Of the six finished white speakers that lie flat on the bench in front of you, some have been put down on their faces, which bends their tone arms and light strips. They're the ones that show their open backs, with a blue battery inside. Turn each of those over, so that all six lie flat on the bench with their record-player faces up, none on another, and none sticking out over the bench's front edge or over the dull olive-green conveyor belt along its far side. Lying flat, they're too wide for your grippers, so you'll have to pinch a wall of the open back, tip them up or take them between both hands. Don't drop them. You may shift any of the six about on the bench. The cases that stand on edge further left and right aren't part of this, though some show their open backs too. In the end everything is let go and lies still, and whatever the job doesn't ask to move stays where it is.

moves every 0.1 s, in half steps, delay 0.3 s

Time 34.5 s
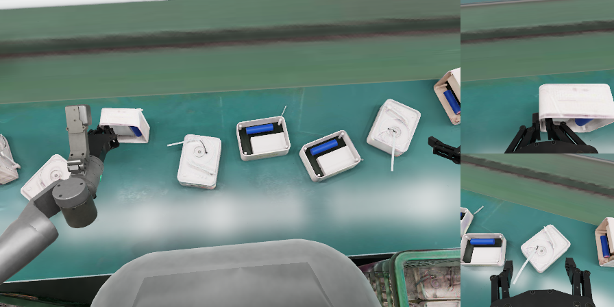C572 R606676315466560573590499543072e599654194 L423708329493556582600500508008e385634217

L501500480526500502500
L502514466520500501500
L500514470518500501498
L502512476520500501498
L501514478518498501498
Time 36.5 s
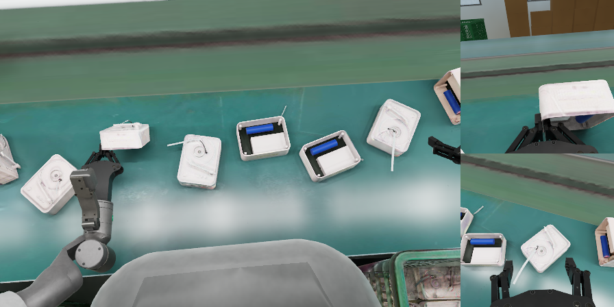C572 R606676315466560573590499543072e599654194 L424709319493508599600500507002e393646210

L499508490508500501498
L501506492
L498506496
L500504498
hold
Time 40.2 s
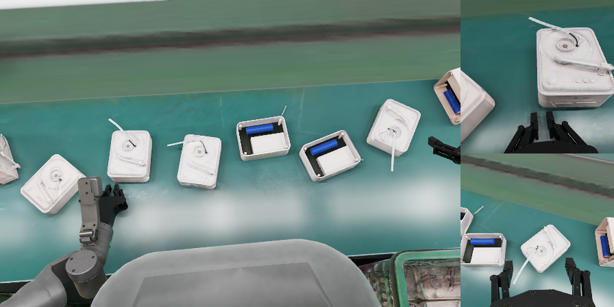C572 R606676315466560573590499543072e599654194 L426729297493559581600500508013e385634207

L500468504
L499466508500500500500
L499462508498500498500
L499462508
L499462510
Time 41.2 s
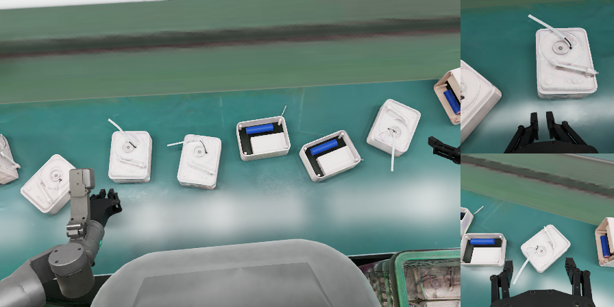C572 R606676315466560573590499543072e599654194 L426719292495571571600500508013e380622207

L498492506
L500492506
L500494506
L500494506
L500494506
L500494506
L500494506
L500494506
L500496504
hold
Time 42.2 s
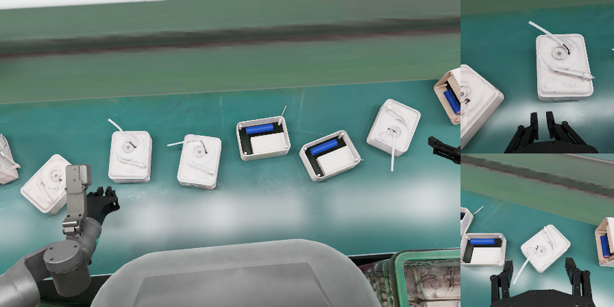C572 R606676315466560573590499543072e599654194 L426715292495571570600500508013e379618207

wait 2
R498500504e502500500
R491496513502502500500e504498504
R478492527504502502500e508498507
R466490536504502502500e511496513
R459492543504502502500e515496515
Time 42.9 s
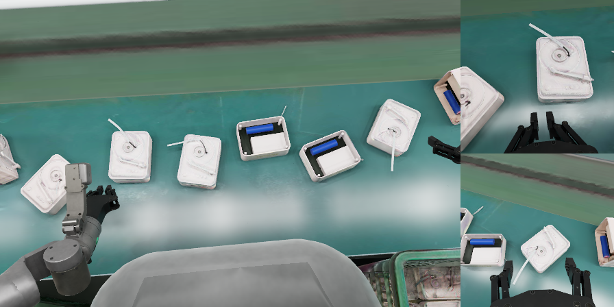C572 R606676315466560573590499543072e599654194 L426714293495571570600500508013e379618207

R449492545504504504500e517494517
R443498542500504504500e519492519
R437506536498504502500e521492521
R436512530496504502500e523490522
R433522520490504501500e522488524
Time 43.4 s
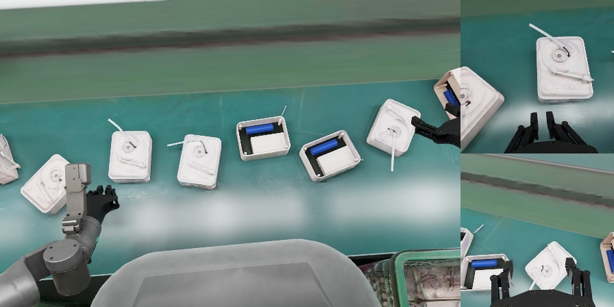C572 R599674324468556576593500538072e602653197 L426714293495571570600500508013e379618207

R435528510488504497500e522488524
R438532498486502495500e521488521
R443538488484500495500e519488521
R449540483484500493500e519488519
R457540477485498491500e517488517
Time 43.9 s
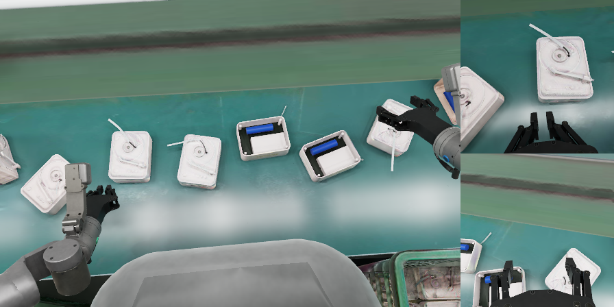C572 R583680331473562574595504531072e608650203 L426714293495571570600500508013e379618207

R466534474485498491500e513490515
R474528476487498491500e511492513
R479520481492498493500e509494509
R489512489e506496504
R494504496e502498502
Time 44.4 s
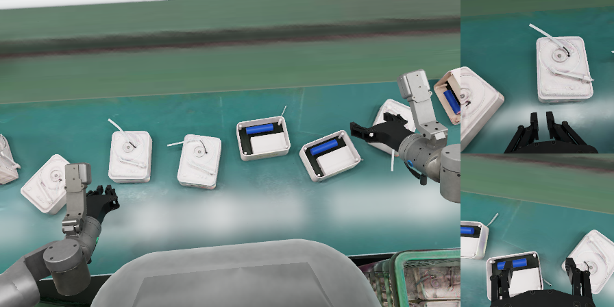C572 R573690326479574564595502530072e612647207 L426714293495571570600500508013e379618207

hold
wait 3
R494502502e500502506
R479506509498502504500e497508518
R458510521497504508500e492514532
R442516530497504510500e487520545
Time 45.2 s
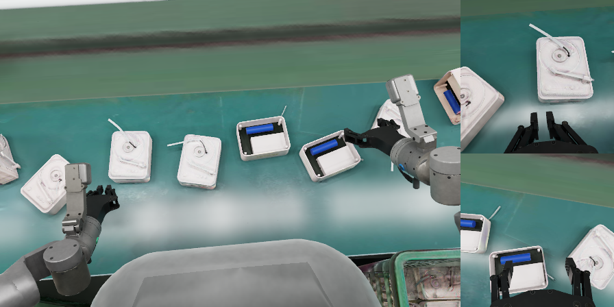C572 R570692324480575562595500530072e613647209 L426714293495571570600500508013e379618207

R426522535497506512500e482522557
R416526534495506512500e480522567
R410528530491506507500e477518575
R412530524488506503500e474512582
R419530517486504497500e474506584
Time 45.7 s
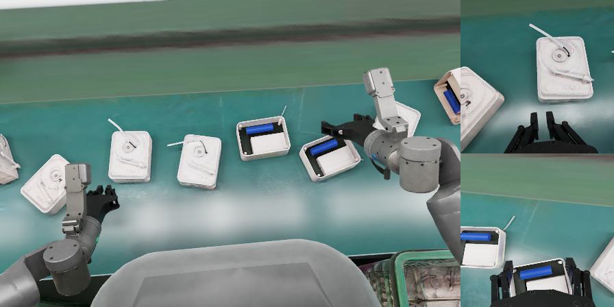C572 R557696329477576561596509526072e610650219 L426714293495571570600500508013e379618207

R433530510487502491500e476498583
R448528505487502487500e477492577
R464526502489502483500e479488569
R476520500491500483500e482486559
R488514499493500485500e487488543
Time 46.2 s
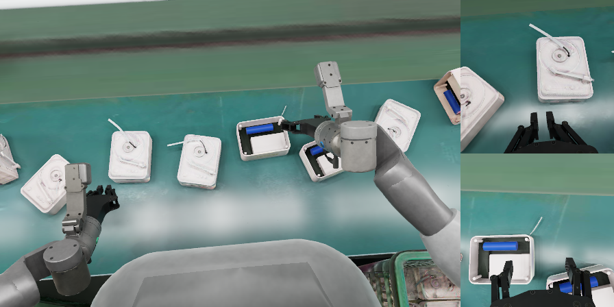C572 R538705332481583552598510519072e604652238 L426714293495571570600500508013e379618207

R496506502497502492500e490492525
R498502504e495498510
hold
hold
hold
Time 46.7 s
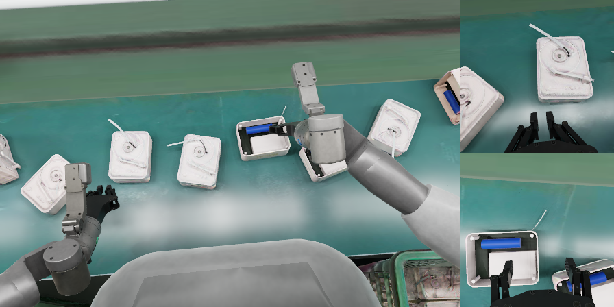C572 R534709332492588546598500518072e601649249 L426714293495571570600500508013e379618207

hold
R498512506496500500460
R495524512490500497460
R495530514488500497460
R495528514490500497473
R497530514490500499484
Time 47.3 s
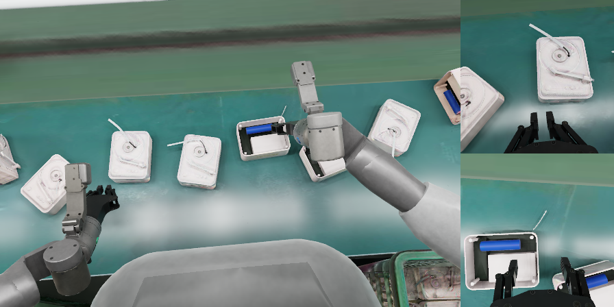C572 R534711333492589544598500517050e600650250 L426714293495571570600500508013e379618207

R495528512490500499494
R499516508492500497500e492488524
R496514504492500497500e494486526
R501514508492500497500
R502516506490500497500
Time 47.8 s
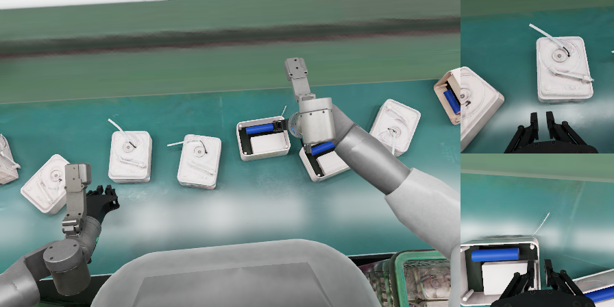C572 R533718335493593536598500518014e594650256 L426714293495571570600500508013e379618207

R500512504492500499500
R500510504494500500500
R500512502492500497500e497484522
R498510502492500497500e496480526
R503508508494500498500
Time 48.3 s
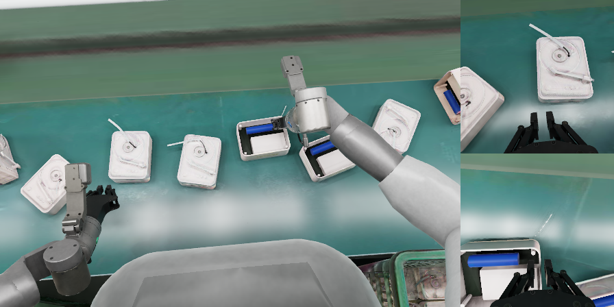C572 R532722337495596529598500518014e591648261 L426714293495571570600500508013e379618207

R502506504
hold
hold
hold
R498500498500500500485
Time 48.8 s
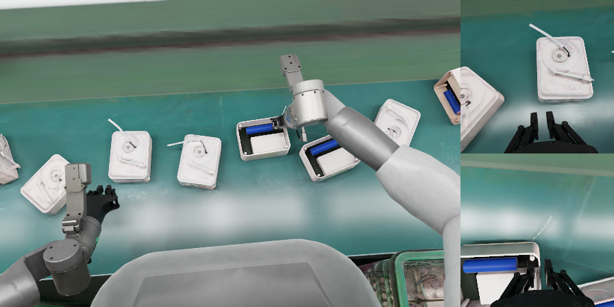C572 R533724337496597524598500517014e590646264 L426714293495571570600500508013e379618207

R500500500500500500485
R500500500500500500494
hold
hold
hold
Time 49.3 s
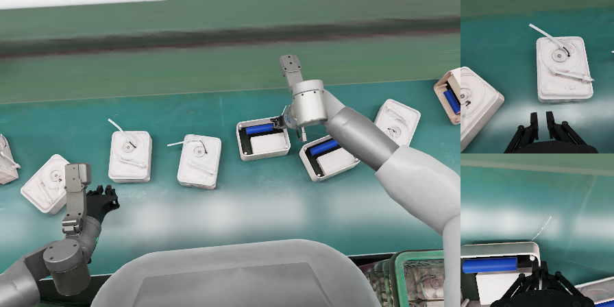C572 R533724337496597524598500517002e590646264 L426714293495571570600500508013e379618207

R496482498516500503498
R496466498530502506498
R495468488534502506498
R495472488534502506498
R491478481534500506498
R491480481534500506498
R489486477532500506498
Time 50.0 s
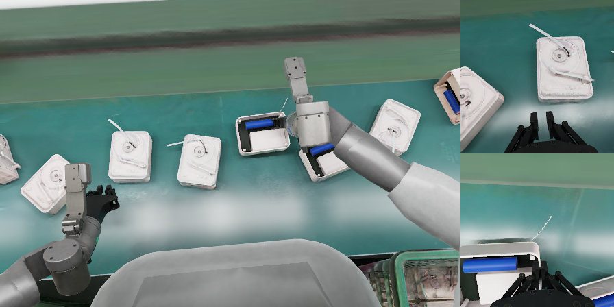C572 R532718338494590544599499515002e597647257 L426714293495571570600500508013e379618207

R491488479532502506498
R491492479532502506498
R493494480532502504498
R493498480532502504498
R493500482534502504498
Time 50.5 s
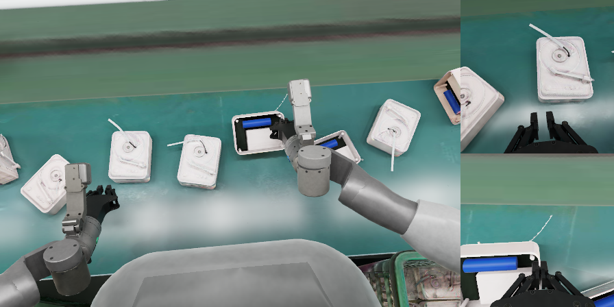C572 R530712336491570571599500513002e603649247 L426714293495571570600500508013e379618207

R495504484532502504498
R493508482532502504498
R495508486532502504498
R497512486532502504498
R499512490532504502498
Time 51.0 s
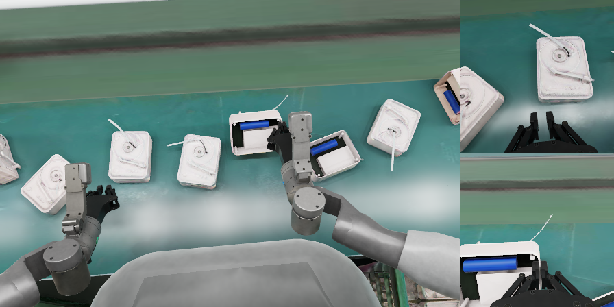C572 R528709333490542590599500511002e602652240 L426714293495571570600500508013e379618207

R499516490532504502498
R498516494532502502498
R500518494532502502498
R500512496520502501498
R500510498
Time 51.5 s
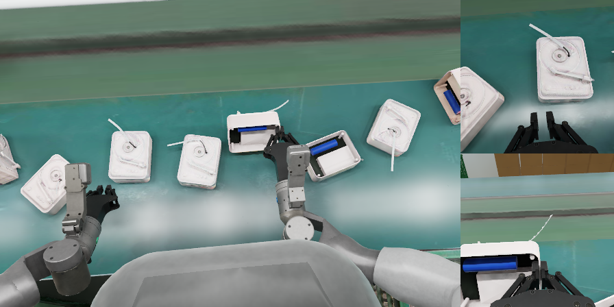C572 R527710331491511599600500509002e594659237 L426714293495571570600500508013e379618207

hold
hold
hold
R501504490484500499514
R503508480468500498507
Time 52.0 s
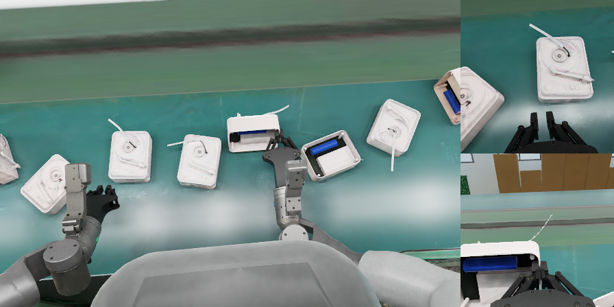C572 R527712330492500600600500508002e589662236 L426714293495571570600500508013e379618207

R504508474462500497500
R501508478464500498500
R499506484464498498500
R501506490464498498500
R500500500466500500500
R498500502466500498500
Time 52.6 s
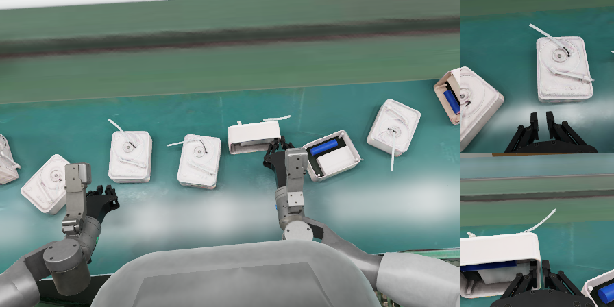C572 R528716326493530595600499508008e597658235 L426714293495571570600500508013e379618207

R497498508466500498500
R499496512466500498500
R501494516468500498500
R501494516470500498500
R499494514480500499500
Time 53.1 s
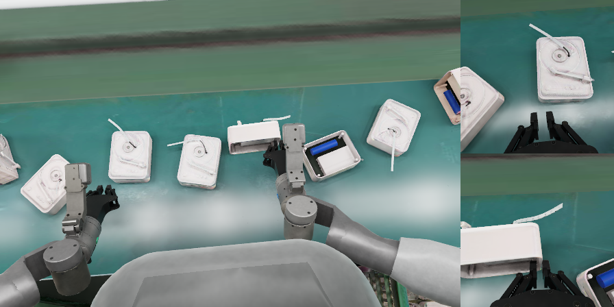C572 R527719324494561579600500508008e601654239 L426714293495571570600500508013e379618207

R497492510e494504502
Re496506494
R500504496
hold
hold
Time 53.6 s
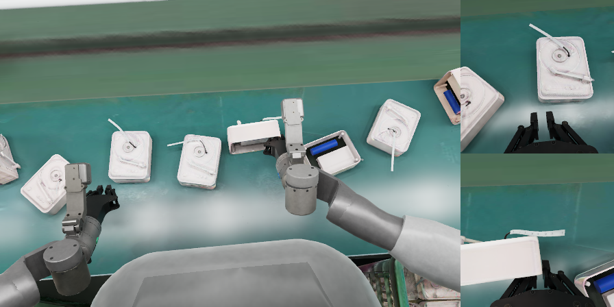C572 R527718327495574567600500508008e600653244 L426714293495571570600500508013e379618207

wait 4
R500500500500500500492
R500500502500500500492
R500498496516500501500
R501498488532500502500
R502510470534498502500
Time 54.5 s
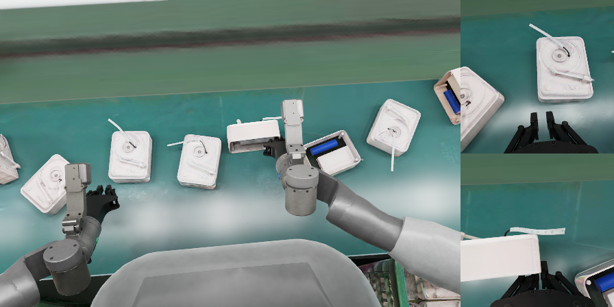C572 R527718327495574567600500508002e600653242 L426714293495571570600500508013e379618207

R502512470534498502498
R504512474532500502498
R502512474532500502498
R499510482518500501498
R501514484516500501498
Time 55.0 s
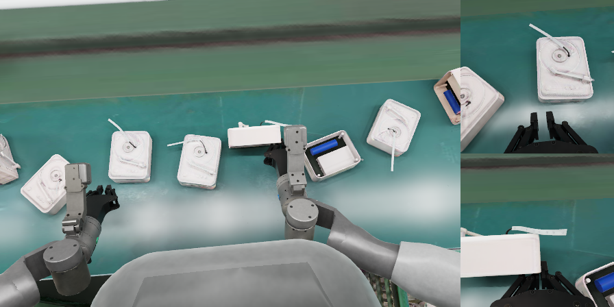C572 R528717325493551586600500508002e601655236 L426714293495571570600500508013e379618207

R501504490524500504498
R501514482520500501498
R501510486520500501498
R501508490520500501498
R501510488520500501498
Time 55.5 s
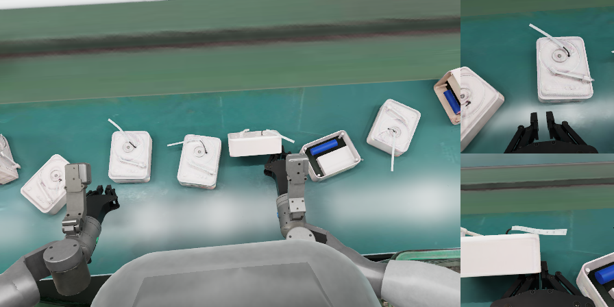C572 R528718321492530595600500508002e598658232 L426714293495571571600500508013e379618207

R501508490516500501498
R500508494
hold
hold
hold
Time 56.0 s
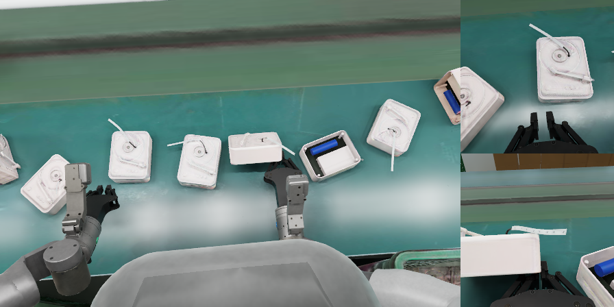C572 R528719319492514599600500508002e592662230 L426714293495571571600500508013e379618207

R501510488490500499514
R502522474480500499512
R503528460472500498509
R501528454468500498500
R501522454466498500500
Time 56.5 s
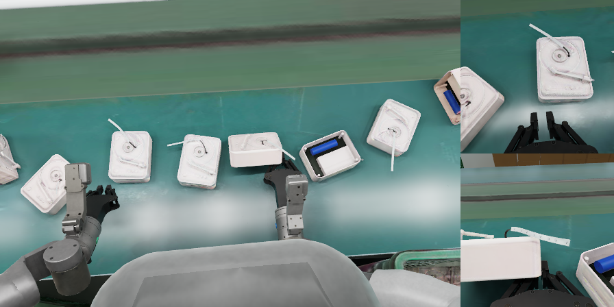C572 R528721317493519598600500508008e593661229 L426714293495571571600500508013e379618207

R501518454464498500500
R501506462466500498500
R500500468468500498500
R502498474474500500500
R503498478480500499500e513492489
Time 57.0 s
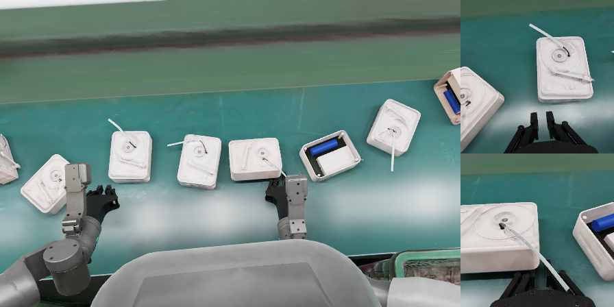C572 R529729306493548587600499508013e600657227 L426714293495571571600500508013e379618207

R503486478482500499500e513492487
R504476476482500501500
R501430490488500499500
R500394500492500499500
R493422508
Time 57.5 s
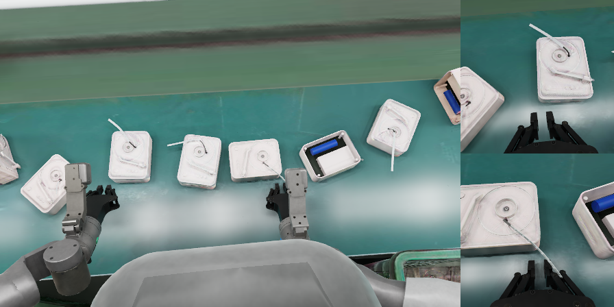C572 R530728299494567574600500508013e605654226 L426714293495571571600500508013e379618207

R497470508e504498494
Re499502492
hold
R496496500
R496496500
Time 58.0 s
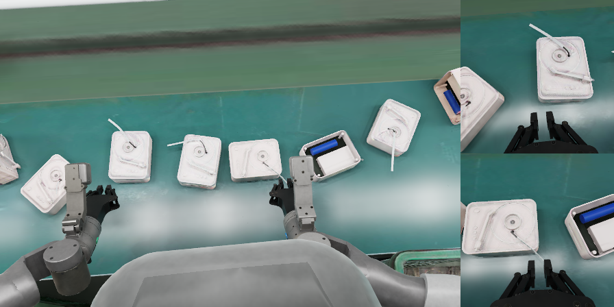C572 R530715298495571571600499508013e609651226 L426714293495571571600500508013e379618207

hold
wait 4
R504500506e502498500
R513502521500494498500e508494501
R525504542498488494500e514486499
R546506559499486490500e520480499
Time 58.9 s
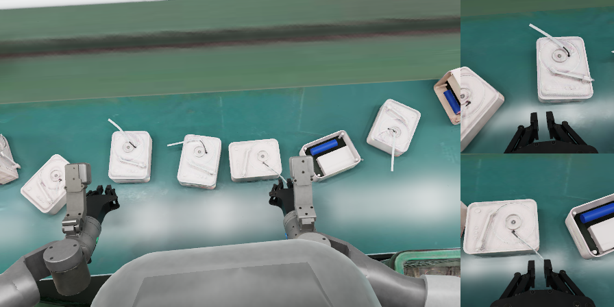C572 R530714298494570571600500508013e608651226 L426714293495571571600500508013e379618207

R562504568497484488500e526474502
R578504569493482487500e530468500
R592496570491482489500e532464500
R604490563487486489500e532462500
R607482551483488491500e530462500
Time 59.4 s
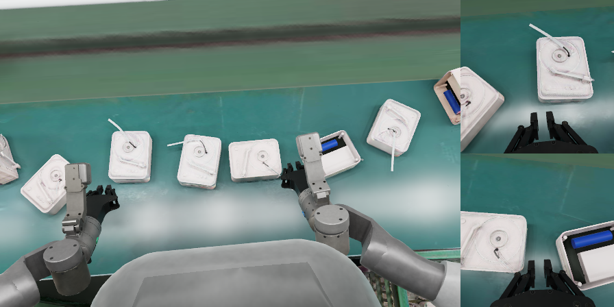C572 R537715310488573567597495523013e613647226 L426714293495571571600500508013e379618207

R604472541482490495500e528460500
R600464529482494497500e526460500
R589460518482498499500e522464499
R573460513484500501500e518470501
R554466508488500501500e514478501
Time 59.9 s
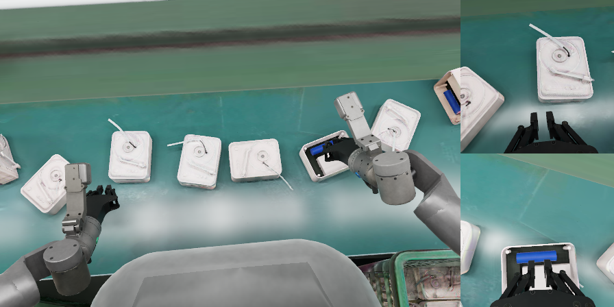C572 R558712322483582555593494537013e620639226 L426714293495571571600500508013e379618207

R534478504e508486499
R516490503e504492498
R506500500
hold
hold
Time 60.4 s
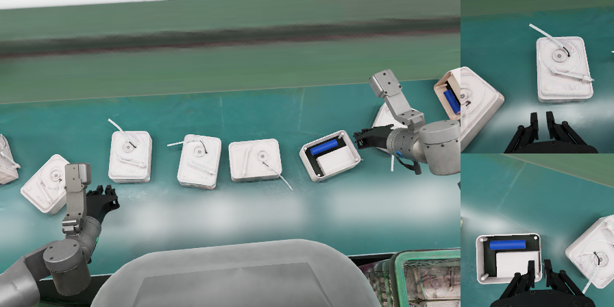C572 R573703324481588544592500540013e624632226 L426714293495571571600500508013e379618207

R504502500
R504502500
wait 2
R500530506494500498500
R497556514488500495500
R491544511490500497500
R491534513492500497500e492502536
R495538512492500497500e491498538
R501536512494500496500
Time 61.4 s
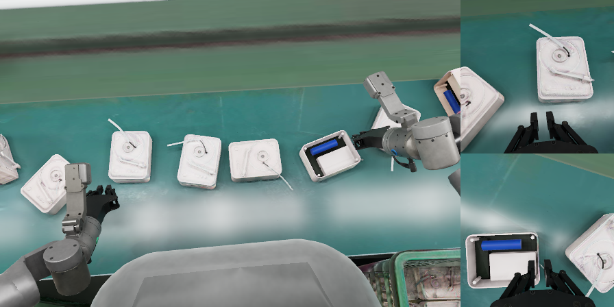C572 R573710325484591539592499540013e621635230 L426714293495571571600500508013e379618207

R497528510494500498500
R494516504
R496512506494500498500e496492526
R498516504490500495500e494492532
R503512510492500495500
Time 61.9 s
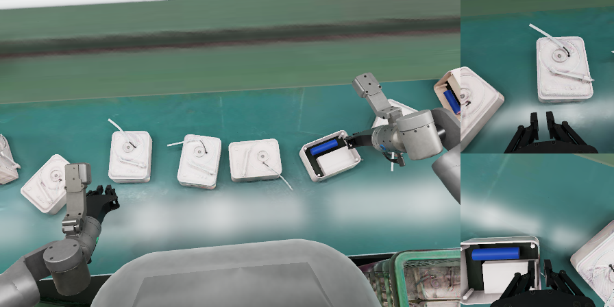C572 R573718327486593533592500540013e618637237 L426714293495571571600500508013e379618207

R497510508494500498500
R496512504494500498500
R496512504494500498500e496488526
R498510504494500498500e498482528
R506506506494500496500
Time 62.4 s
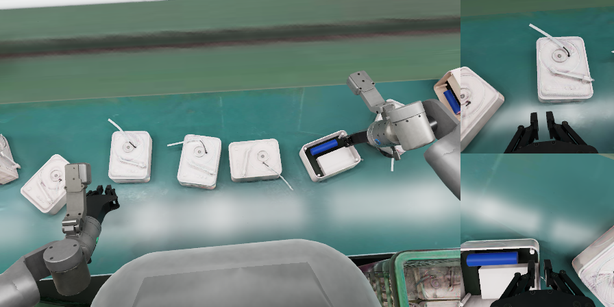C572 R572722328489596526592500540013e617637242 L426714293495571571600500508013e379618207

R502504504
R496502502
hold
hold
hold
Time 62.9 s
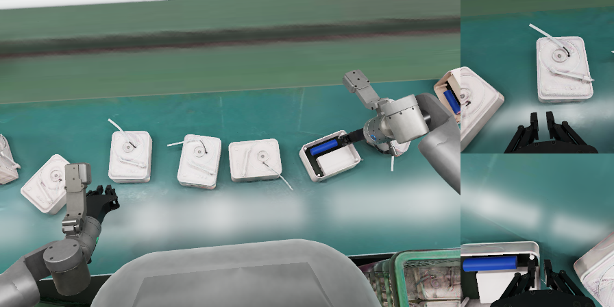C572 R572724328490597522592500539013e615636247 L426714293495571571600500508013e379618207

R498500500500500500487
R500500500500500500487
R500500500500500500494
hold
hold
hold
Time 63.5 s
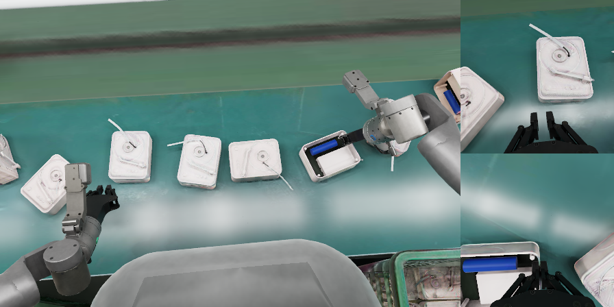C572 R572724328490597522592500539002e616636246 L426714293495571571600500508013e379618207

R500484502514506505498
R502468502525514510498
R506468496529516510498
R506474496529516510498
R505478492529516510498e529472454
R507480492530516508498e525472460
R507484492530516506498
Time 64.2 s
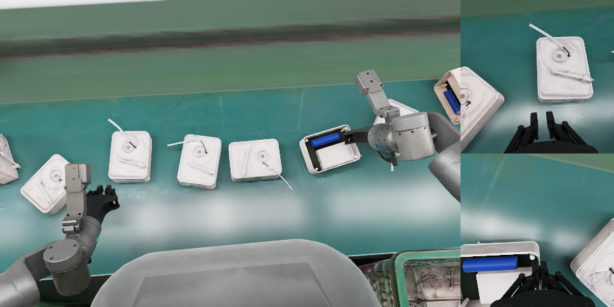C572 R572718330488590541595500530002e620634238 L426714293495571571600500508013e379618207

R505486492530516506498
R505488492530514504498
R504490494530514504498
R504494494530516504498
R500496494530516504498
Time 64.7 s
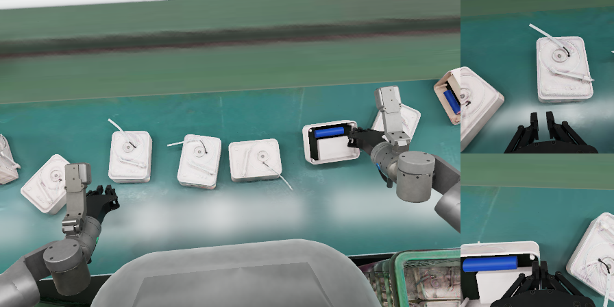C572 R574713331491574567599500514002e625630228 L426714293495571571600500508013e379618207

R501500492530516502498
R504504494530518500498
R502506494530516500498
R502506496530516500498
R504508496528518500498
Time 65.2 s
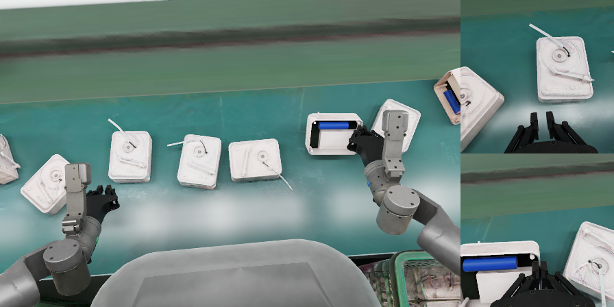C572 R576709331501550587600499499002e622636222 L426714293495571571600500508013e379618207

R502508496530518498498
R502510498530516496498
R500512498530516496498
R502510500530518494498
R500512500529518492498
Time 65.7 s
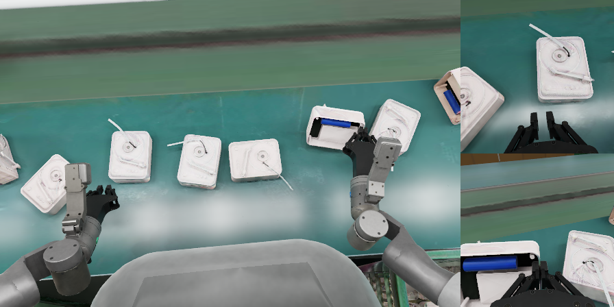C572 R577710331516522596599500483002e611649218 L426714293495571571600500508013e379618207

R500508502516510495498
R498506502
hold
hold
hold
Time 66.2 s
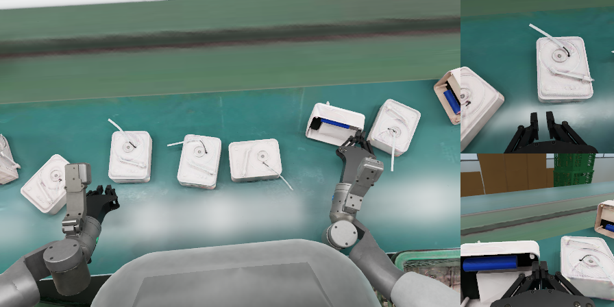C572 R578712330529501596596500471002e597660219 L426714293495571571600500508013e379618207

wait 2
R497502492486500505514
R495506482469500510507
R493508478465498512500
R491508479467498512500
R493508485465498510500
R495506490465498510500
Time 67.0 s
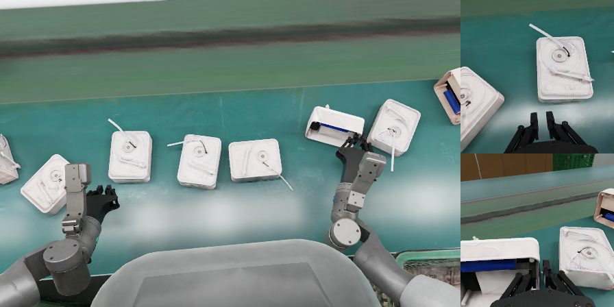C572 R577714328529516594596500471009e601657217 L426714293495571571600500508013e379618207

R498500498467500512500
R498502500467500512500
R501498508467498510500
R503496512467498510500
R505492516469500508500
